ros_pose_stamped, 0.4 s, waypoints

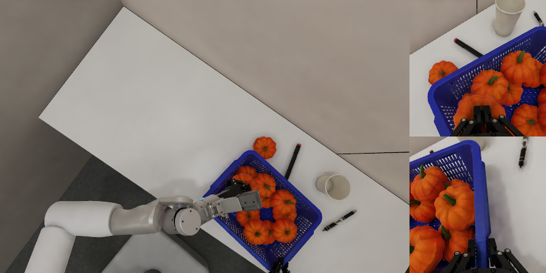R 463 -223 92, 78 19 -59, -6 -92 -38, 17. L 578 32 178, 63 -40 -66, -54 -84 0, 4. Camera 566 191 1012, 6 5 -100, 63 -78 0
right_pose: {position: {x: 0.4630, y: -0.2229, z: 0.0923}, orientation: {x: -0.886, y: 0.110, z: -0.422, w: 0.160}}
right_gripper: {position: 0.0169}
left_pose: {position: {x: 0.5782, y: 0.0324, z: 0.1784}, orientation: {x: 0.875, y: -0.256, z: 0.395, w: 0.114}}
left_gripper: {position: 0.0045}

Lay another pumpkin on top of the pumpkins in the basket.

right_pose: {position: {x: 0.4629, y: -0.2229, z: 0.0921}, orientation: {x: -0.886, y: 0.111, z: -0.422, w: 0.160}}
right_gripper: {position: 0.0000}
left_pose: {position: {x: 0.5153, y: -0.0113, z: 0.1596}, orientation: {x: 0.861, y: -0.296, z: 0.390, w: 0.136}}
left_gripper: {position: 0.0000}
